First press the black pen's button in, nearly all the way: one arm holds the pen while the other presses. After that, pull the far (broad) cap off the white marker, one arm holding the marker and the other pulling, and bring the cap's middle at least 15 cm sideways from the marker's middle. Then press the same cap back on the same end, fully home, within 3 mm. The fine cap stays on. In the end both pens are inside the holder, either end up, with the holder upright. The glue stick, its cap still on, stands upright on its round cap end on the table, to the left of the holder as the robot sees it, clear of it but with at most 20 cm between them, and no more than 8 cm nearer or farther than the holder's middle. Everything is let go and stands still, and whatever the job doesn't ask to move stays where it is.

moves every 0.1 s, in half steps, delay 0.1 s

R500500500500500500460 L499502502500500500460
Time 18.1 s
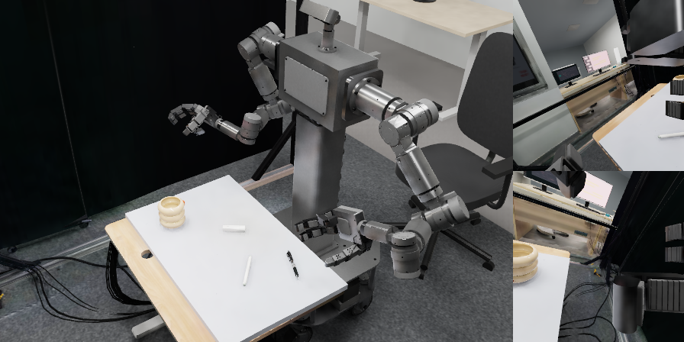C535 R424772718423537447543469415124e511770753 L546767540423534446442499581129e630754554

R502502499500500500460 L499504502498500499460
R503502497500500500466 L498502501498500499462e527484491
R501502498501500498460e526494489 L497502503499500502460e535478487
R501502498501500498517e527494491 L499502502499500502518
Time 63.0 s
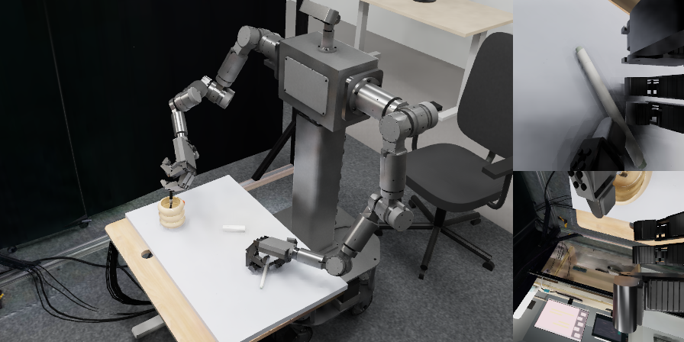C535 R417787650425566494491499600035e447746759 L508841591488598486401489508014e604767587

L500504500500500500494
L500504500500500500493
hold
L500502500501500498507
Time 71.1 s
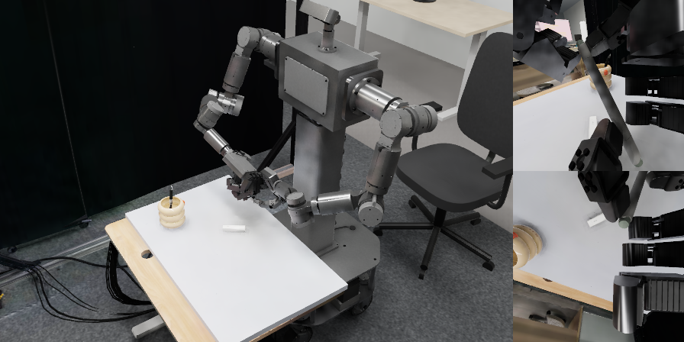C535 R482798643466594491458493590008e456752743 L495812654429560464449491586017e594763590

L498500499499498502490
L500502500499500502490
hold
L500500500500500500507
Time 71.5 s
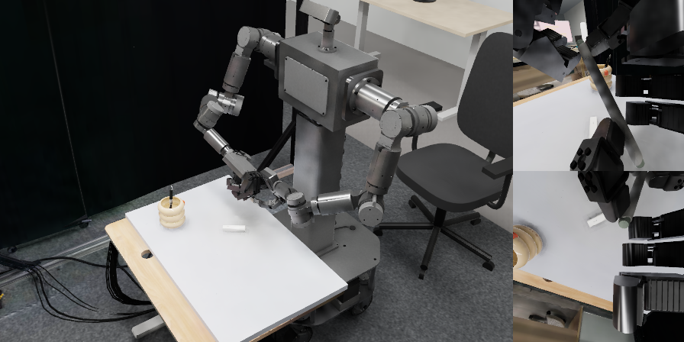C535 R482798643466594491458493590008e456752743 L495813654428559463449491586007e594763590

L500500500500498500506
L500500500500500500505
L500500500500500500505
L500500500500500500505
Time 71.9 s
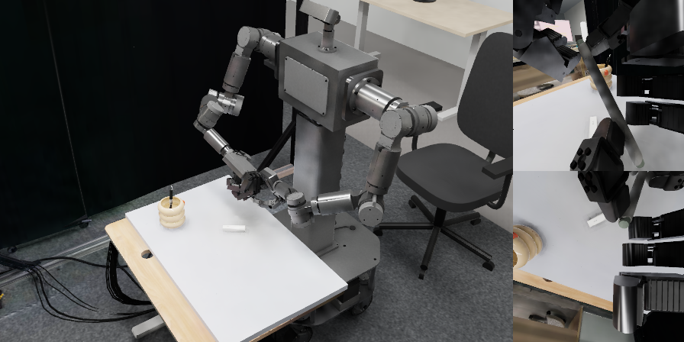C535 R482798643466594491458493590008e456752743 L495813654428559463449491586008e594763590

L500500500500500500506
L500500500500500500506
L500500500500500500506
L500500500500500500505
L498500499500500500516
L498500499500500500516
L501502498500500500505
L499504498
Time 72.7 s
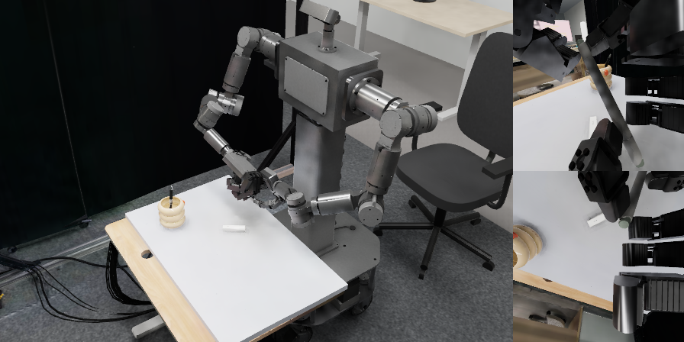C535 R482798643466594491458493590008e456752743 L495813654428559463449491586017e594763590

L497504497
L496504499
hold
L500500500500500500490
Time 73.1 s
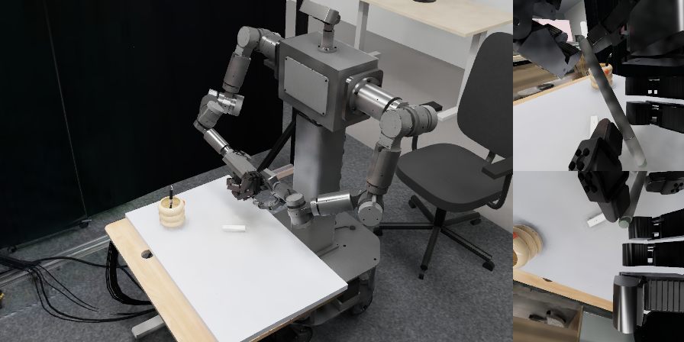C535 R482798643466594491458493590008e456752743 L494814653428559463449491585017e594763590

L500500500500500500490
L500500500
L498498499500500500507
L500500500500500500506
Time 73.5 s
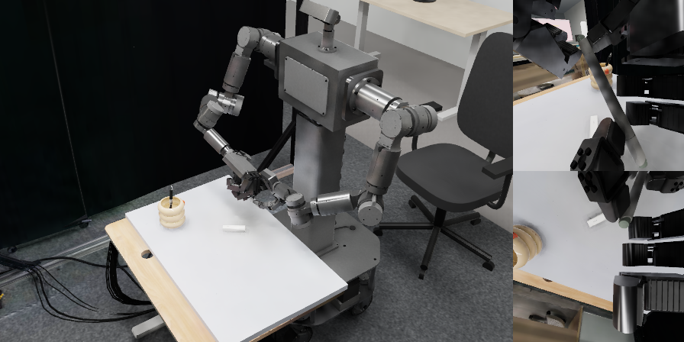C535 R482798643466594491458493590008e456752743 L494814653429560463449491585008e594763590

L500500500500500500505
L500500500500500500505
L500500500500500500506
L500500500500500500506
L500500500500500500506
R501498498 L500500500500500500506
R499498498 L500500500500500500506
R496496499 L500500500500500500506
R494494498 L500500500500500500507
R495494496e510504494 L500500500500500500506
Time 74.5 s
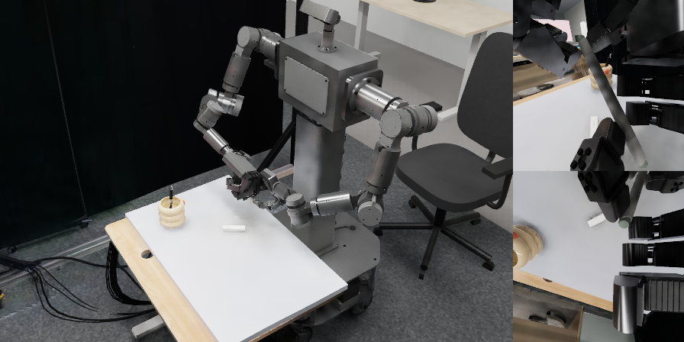C535 R482797643466594492458493590008e456752742 L494813653428559463449491586008e593763590

R495492496e510506493 L500500500500500500505
R495492496 L500500500500500500505
R495492496 L500500500500500500506
R490486493 L500500500500500500506
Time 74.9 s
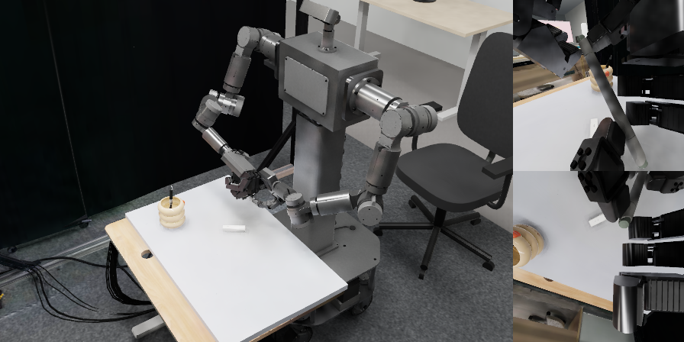C535 R481796643466594492458492590008e457752741 L493812653428559463449491585008e593763590

R484480491 L500500500500500500506
R473468486 L500500500500500500506
R466456482 L500500500500500500507
R478472490 L500500500500500500507
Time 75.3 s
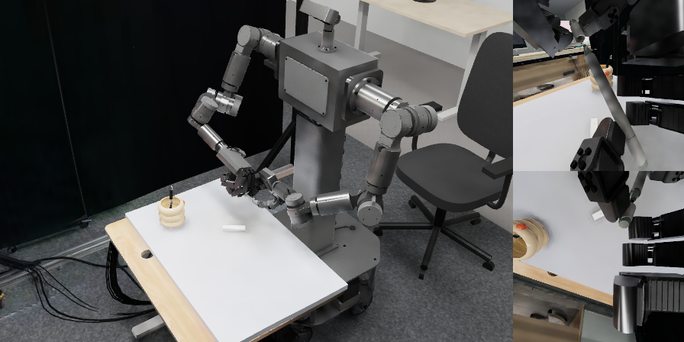C535 R476791640466594492458493590008e455749739 L494813653428559463449491585008e593763590

R495492496 L500500500500500500506
hold
L500500500500500500505
hold
R487500517e494500515
R454498560501502496500e479500552
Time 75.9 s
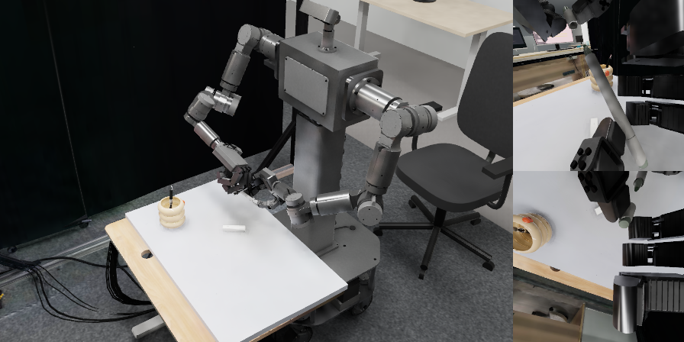C535 R474788639466594491458493591008e453747740 L494813653428559463449491585008e593763590

R418490612504504495500e465496596
R403478645e459486623
R409464651499500502500e463474629
R432460630499498504500e473468611
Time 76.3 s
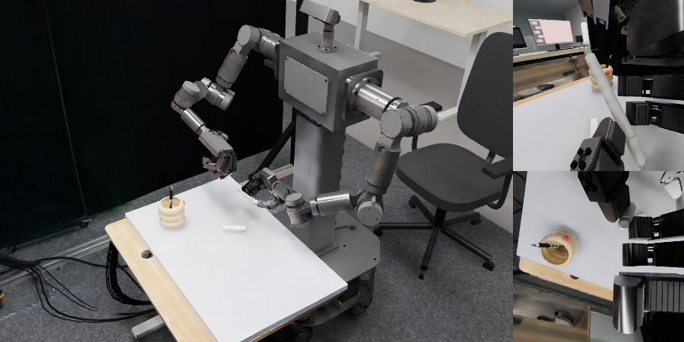C535 R458784663468594492459494591008e447745756 L494813653428559463449491585008e593763590

R461472585499498504500e484476570
R486488534e494490527
R498498508
hold
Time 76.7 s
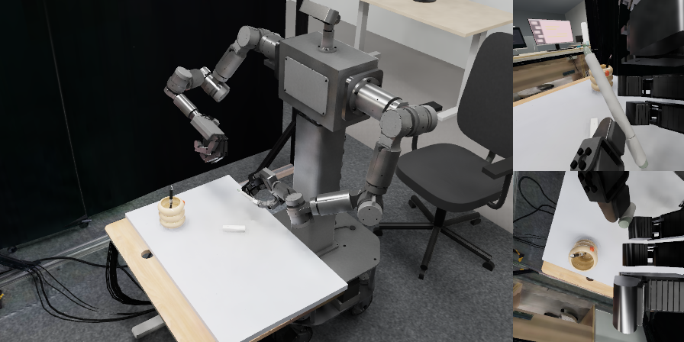C535 R450780677466594492458493591008e444742770 L494813653428559463449491585008e593763590

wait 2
R507506483e501504484
R528524439501502496500e509518446
R556540389502502494500e521528404
R583540355e533528376
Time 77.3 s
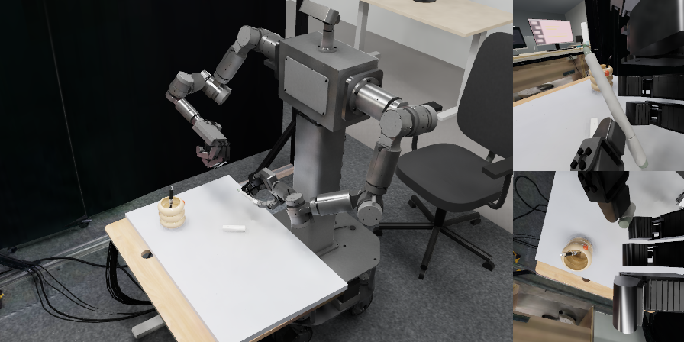C535 R455783669468594493459493591008e445744763 L494813653428559463449491585008e593763590

R597526349499498502500e541520370
R591510370498498506500e540508387
R561500416496498505500e529500427
R524498465e513498470
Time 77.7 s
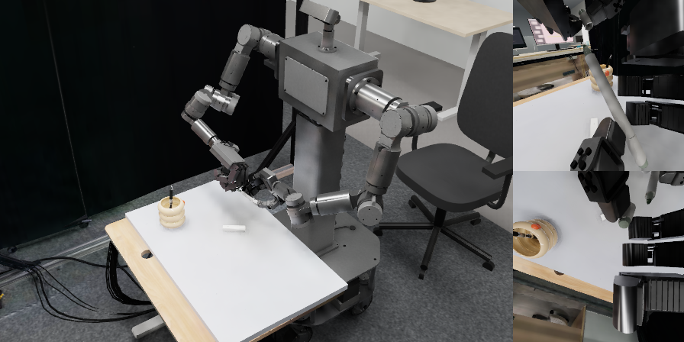C535 R473788642467594492458493591008e452747741 L494813653428559463449491585008e593763590

R504500493
hold
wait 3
R508510502e503504503
R521526508e512516510
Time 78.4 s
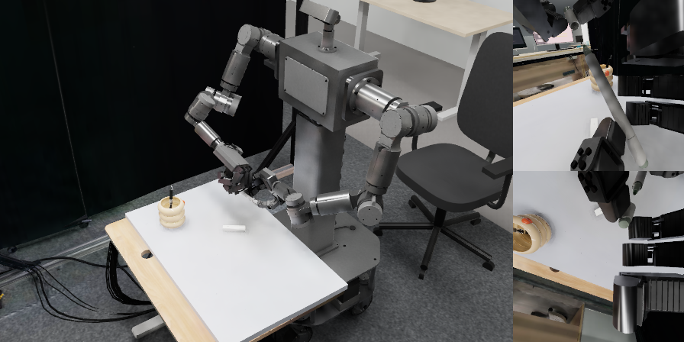C535 R475788639466594491458493591008e454748738 L494813653428559463449491585008e593763590

R522530510e515518513
R510516507e507510506
R503502503
hold
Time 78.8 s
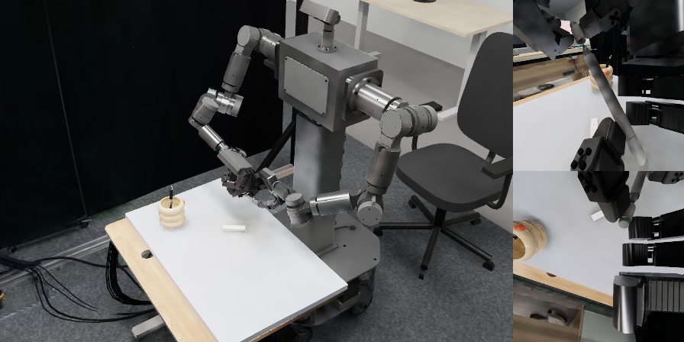C535 R478792641466594492458493590008e456750740 L494813653428559463449491585008e593763590

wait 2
R500502500
R502504501
R504504501
R504504501
hold
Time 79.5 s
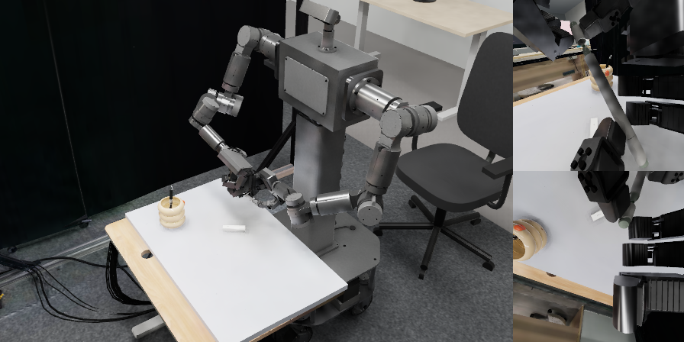C535 R478793641466594492458493591008e456750740 L494813653428559463449491585008e593763590

R502504501
R502504501
R502504501
R502504501
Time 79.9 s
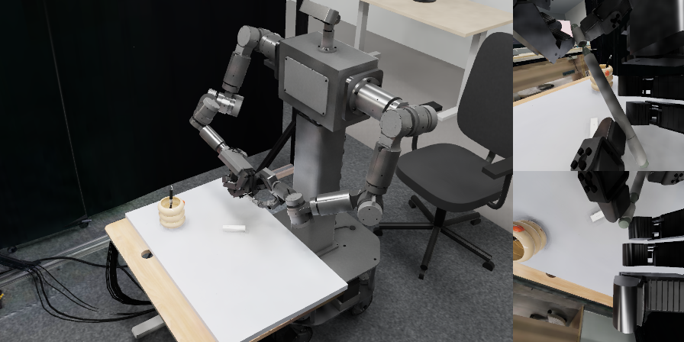C535 R478793641466594492458493591008e456751740 L494813653428559463449491585008e593763590

R504504501
R504504501
R504504501
R503504503
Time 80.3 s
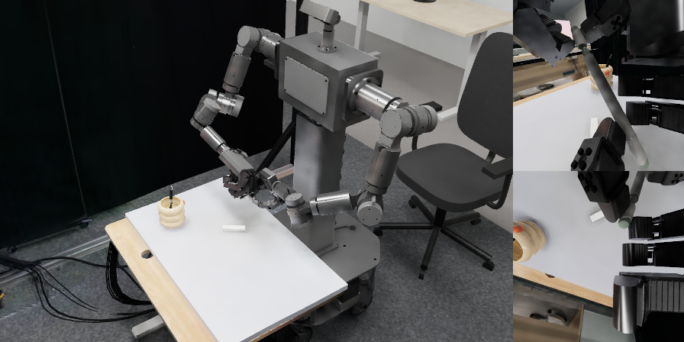C535 R479794641466594491458493591008e456751740 L494813653428559463449491585008e593763590

R501504502
R502504501
R504504501
R504504501
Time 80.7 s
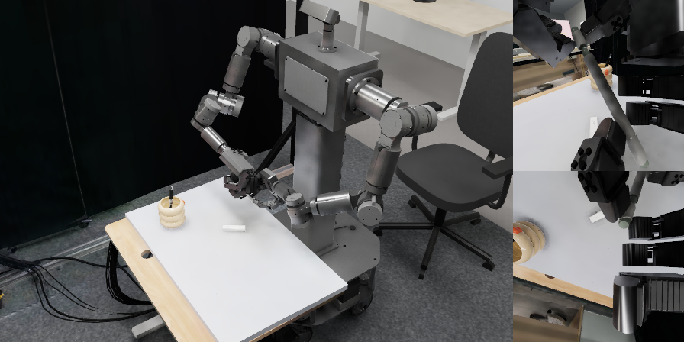C535 R480795641466594491458493591008e457752741 L494813653428559463449491585008e593763590

R503504503
R503504503
R504504501
R502504501
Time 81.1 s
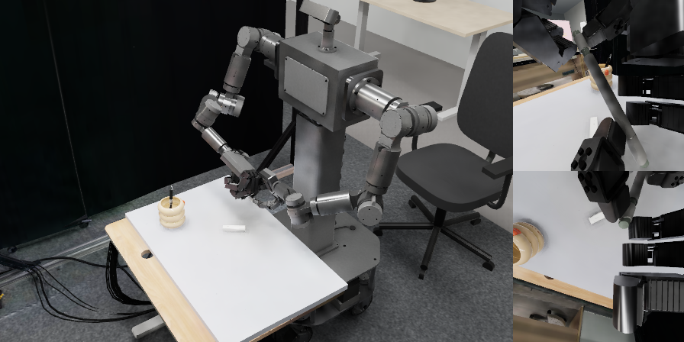C535 R480796642466594491458493591008e457752741 L494813653428559463449491586008e593763590

R502504501
R504504501
R503504503
R501504502
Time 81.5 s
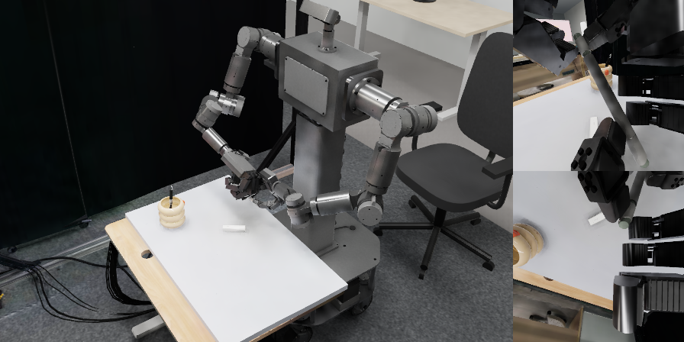C535 R481797642466594492458493591008e458753741 L494813653428559463449491585008e593763590

R502504501e509506496
R504504501e511506497
R504504501
R503504503
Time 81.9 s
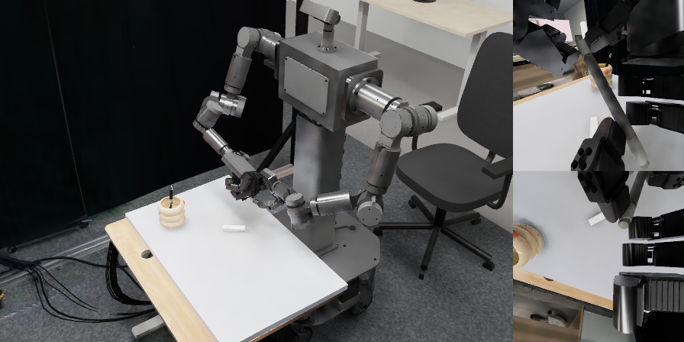C535 R481797642466594491458493591008e459754742 L494813653428559463449491586008e593763590

R503504503
R504504501
R504504501
hold
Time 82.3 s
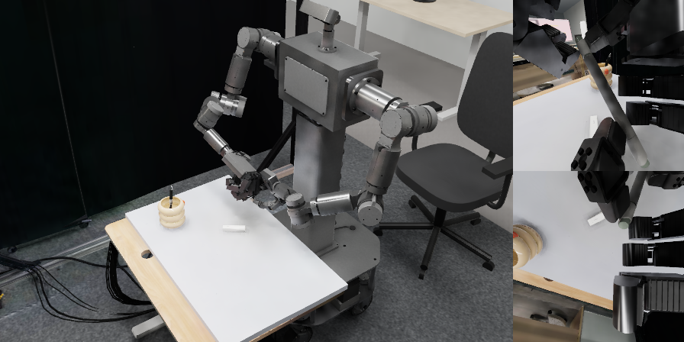C535 R481798642466594491459494591008e459754742 L495814653429560463449491586008e593763590

hold
R501504502
R504504501
R504502501
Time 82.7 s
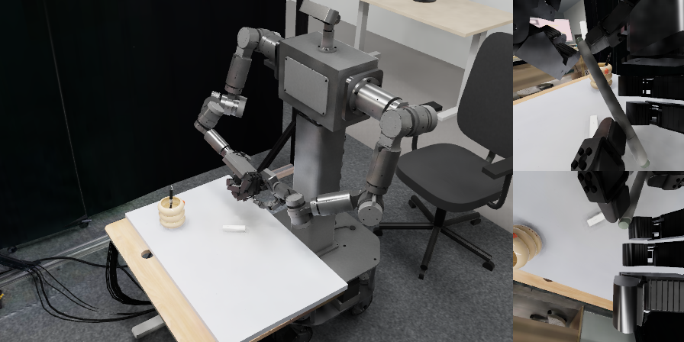C535 R482798642466594491459494591008e460754742 L495814653429560463449492586008e594763590

R500500500
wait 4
R502502501
R504502501
R504504501
hold
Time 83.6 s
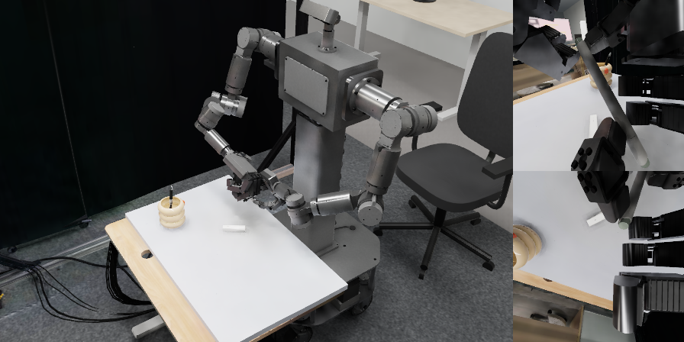C535 R482799642465593491459494591008e460755742 L495814653429560463449492586008e594763590

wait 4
R498498499
R498496499
R498496499
R496498499
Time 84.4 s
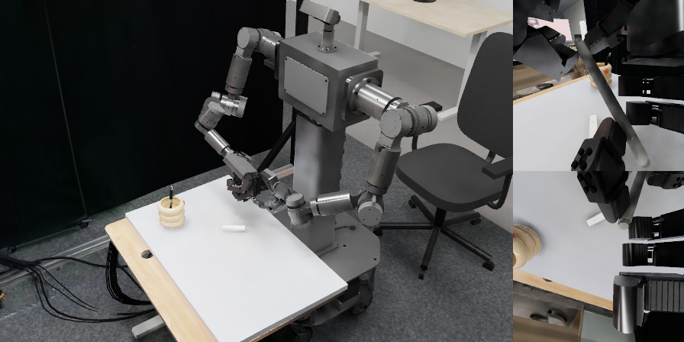C535 R482798642466593491459494591008e460755742 L495814653429560464449491586008e594763590

hold
L500502500500500500527
L500502500500500500527
L500500500501500498511
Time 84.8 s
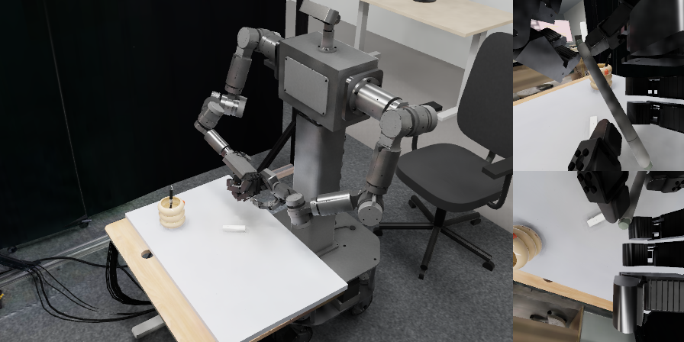C535 R482798642466594491459493591008e460754742 L494813653428559463449491586023e593763590

hold
hold
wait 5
R480480490e489486488
R446440472e468460466
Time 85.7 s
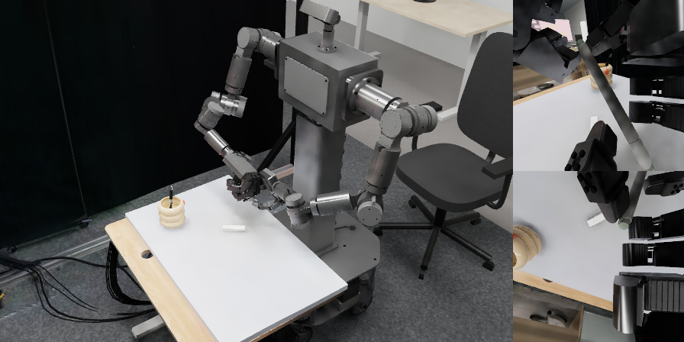C535 R481798643466594492458493591008e459753741 L494813653429560463449491585029e593763590

R441428467e465452461
R472458482e483474481
R495490496
hold
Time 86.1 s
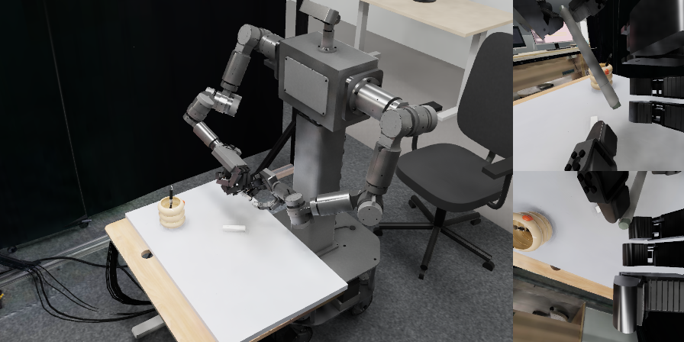C535 R473788638466594491459493591008e454747737 L494813653429560463449491585029e593763590

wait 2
R472500503495502509500e492498512
R403492506483504531500e473490538
R325476517472508556500e450478567
R281446532469508574500e440464587
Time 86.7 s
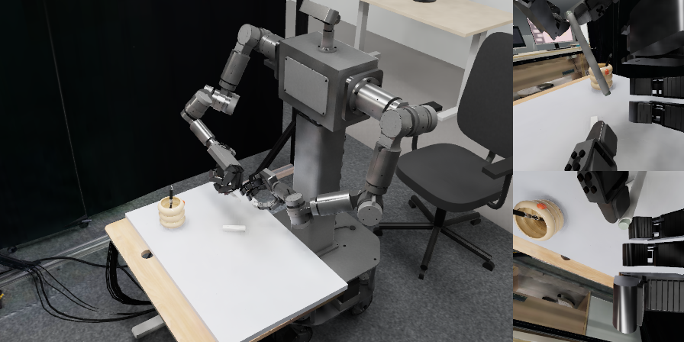C535 R460787639451586484460495592008e450746742 L494813653429560463449491585029e593763590

R282420542469504579500e443454590
R324412542477502568500e455456579
R393436532486502544500e473468553
R459472513495500517500e490486522
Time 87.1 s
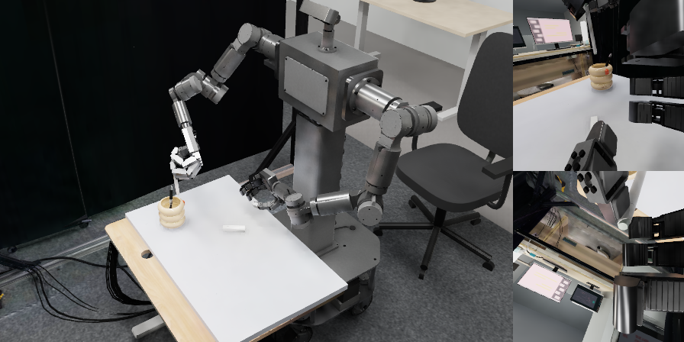C535 R420771646416547472466495594008e440738758 L494813653429560463449491585029e593763590

R491494504
hold
hold
hold
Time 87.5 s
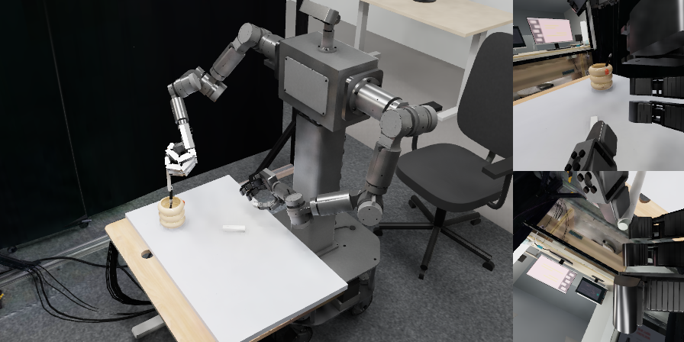C535 R417769647414542471466495594008e439737760 L494813653429560463449491585029e593763590

R499516498e504508499
R494554492e516522496
R493600490498500499500e527538491
R497634495e536548489
R505644505e541548489
